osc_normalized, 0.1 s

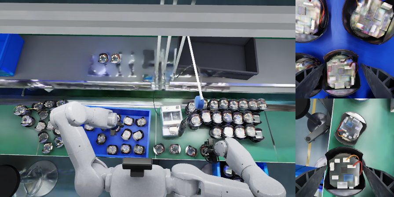R 146 -408 76, -1 18 -98, 99 13 1, 64. L 298 206 24, 0 0 -100, -100 4 0, 70. Camera 71 -45 1254, 35 2 -94, 2 -100 -1

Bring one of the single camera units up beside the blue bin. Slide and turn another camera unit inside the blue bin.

[0.006, 0.026, 0.001, 0.004, 0.000, -0.019, -0.22, 0.000, 0.000, 0.000, 0.000, 0.000, 0.000, -0.68]
